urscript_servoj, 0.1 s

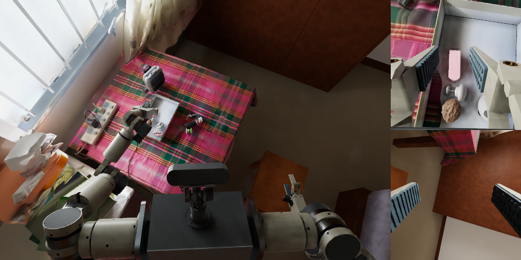R joints 66 -47 48 118 -99 -58 -153, 212 -448 96, 92 0 -39, 39 1 92, 76. L joints -155 -102 127 -75 -2 79 -23, 627 222 66, 52 -19 -83, -31 -95 2, 36. Camera 44 17 1248, 36 -2 -93, -4 -100 1
servoj([1.1445, -0.8133, 0.8310, 2.0517, -1.7361, -1.0181, -2.6673]) # right
rq_move(0) # right
servoj([-2.7106, -1.7735, 2.2230, -1.3094, -0.0366, 1.3793, -0.4071]) # left
rq_move(134) # left

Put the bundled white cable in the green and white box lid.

servoj([-2.7155, -1.7734, 2.2220, -1.3209, -0.0397, 1.3919, -0.4059]) # left
